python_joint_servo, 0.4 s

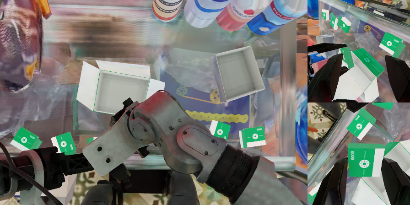R joints -123 -41 95 7 49 15 70, 253 25 99, -21 31 -93, 80 60 2, 37. L joints -43 75 -12 -20 -16 -39 -77, 207 85 117, 6 -69 -72, -18 70 -69, 54. Camera 301 3 699, 1 -5 -100, 3 -100 5
right.servo_j([-2.155, -0.714, 1.655, 0.127, 0.862, 0.266, 1.223])
right.gripper.move(0.037)
left.servo_j([-0.748, 1.315, -0.213, -0.352, -0.276, -0.684, -1.346])
left.gripper.move(0.054)

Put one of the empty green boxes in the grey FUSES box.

right.servo_j([-2.086, -0.409, 1.680, 0.734, 0.578, -0.219, 1.406])
right.gripper.move(0.026)
left.servo_j([-0.971, 1.388, -0.412, -0.318, -0.261, -0.583, -1.555])
left.gripper.move(0.056)
